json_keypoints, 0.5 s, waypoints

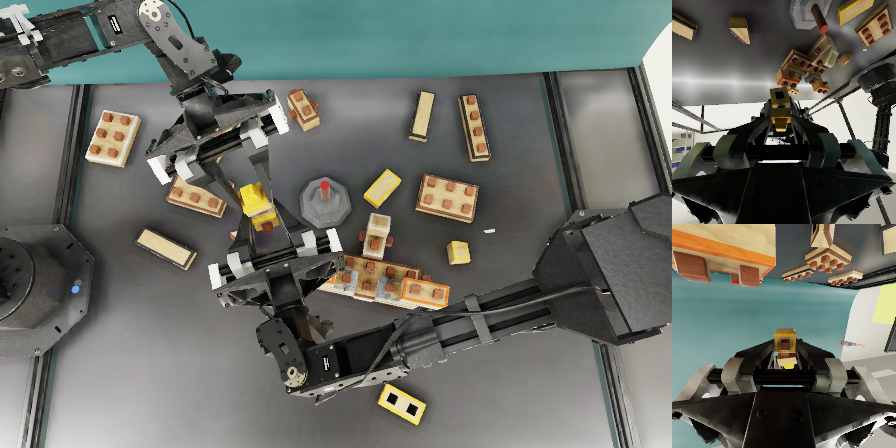R 56 72 180, 93 25 -28, -27 96 -1, 30. L 71 82 216, -58 -34 -74, 31 -93 18, 30. Camera -120 -7 704, 29 -2 -96, -3 -100 1
{"right": {"points": [-55.5, 41.8, 213.6, 62.4, 47.9, 180.4, 49.0, 96.5, 179.9]}, "left": {"points": [140.7, 122.6, 305.4, 79.2, 58.7, 220.7, 63.6, 105.8, 211.6]}}

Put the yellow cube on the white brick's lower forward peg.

{"right": {"points": [-58.6, 40.6, 211.2, 55.5, 62.1, 179.5, 50.1, 81.3, 179.2]}, "left": {"points": [124.5, 115.7, 302.3, 57.1, 69.7, 213.8, 51.2, 88.5, 210.7]}}
